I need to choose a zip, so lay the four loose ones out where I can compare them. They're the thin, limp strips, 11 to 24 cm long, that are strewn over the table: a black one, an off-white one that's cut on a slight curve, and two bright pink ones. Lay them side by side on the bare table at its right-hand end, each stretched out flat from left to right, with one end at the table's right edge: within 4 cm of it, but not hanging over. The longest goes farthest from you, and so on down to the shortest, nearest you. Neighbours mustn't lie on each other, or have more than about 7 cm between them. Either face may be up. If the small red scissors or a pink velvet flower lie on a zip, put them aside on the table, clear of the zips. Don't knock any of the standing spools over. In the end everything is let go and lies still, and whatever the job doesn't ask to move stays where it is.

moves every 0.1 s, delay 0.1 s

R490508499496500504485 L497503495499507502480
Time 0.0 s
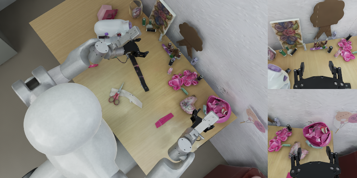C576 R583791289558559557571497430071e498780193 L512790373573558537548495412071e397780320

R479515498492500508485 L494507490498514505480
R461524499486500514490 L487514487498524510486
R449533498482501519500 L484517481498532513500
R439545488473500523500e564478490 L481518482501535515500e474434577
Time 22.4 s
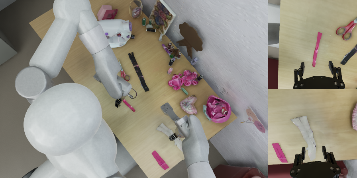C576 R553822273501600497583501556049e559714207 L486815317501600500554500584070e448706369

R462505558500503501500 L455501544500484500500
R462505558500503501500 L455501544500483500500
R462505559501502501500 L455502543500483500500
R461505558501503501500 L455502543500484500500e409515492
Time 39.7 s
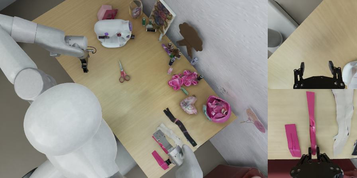C576 R550833241501600499578500563013e554708188 L441817361500600500502500600070e373714361

R506501493500501500515e494507488
R503501497500501500515e496506492
R500501498499501500511
R500501497
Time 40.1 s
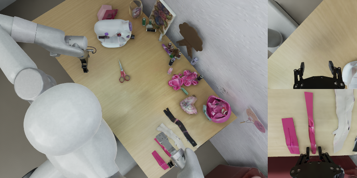C576 R551833240501600499578500562027e552709184 L441817361500600500502500600070e373714361

hold
hold
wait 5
R500490500
R500480500
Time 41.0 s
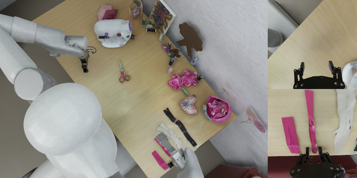C576 R551832239501600497578501562027e550710181 L441817361500600500502500600070e373714361

R508465494501500500540e475500462
R515454486502500500540e462508447
R521456478503503500531
R527460475503502499513
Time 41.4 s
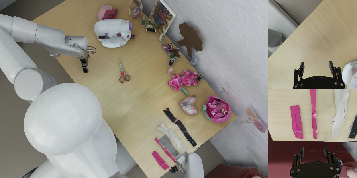C576 R556817232500600497577502564066e540711169 L441817361500600500502500600070e373714361

R523472480502502499500
R517482487502503499500
R508492493
R503497498e498495498
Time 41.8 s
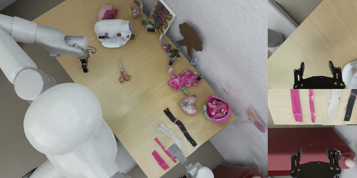C576 R562809226501600498578501562070e529716159 L441817361500600500502500600070e373714361

Re501493501
R496503498
R498502499
hold
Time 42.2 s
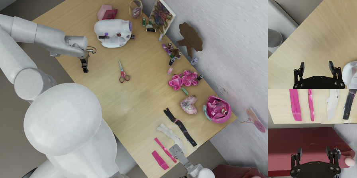C576 R562808225501600498579500562070e529715159 L441817361500600500502500600070e373714361

hold
hold
hold
hold
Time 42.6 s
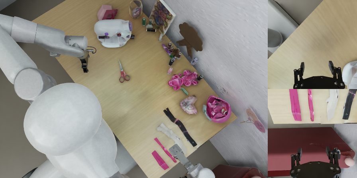C576 R563808225501600498578500562070e529715159 L441817361500600500502500600070e373714361

hold
hold
hold
hold
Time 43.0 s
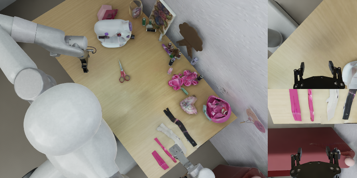C576 R563808225501600498578500562070e529715159 L441817361500600500502500600070e373714361

hold
hold
hold
hold
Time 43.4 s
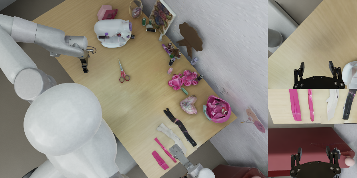C576 R563808225501600498578500562070e529715159 L441817361500600500502500600070e373714361

hold
hold
hold
hold
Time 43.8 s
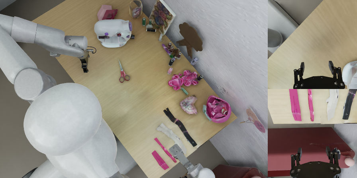C576 R563808225501600498578500562070e529715159 L441817361500600500502500600070e373714361

done
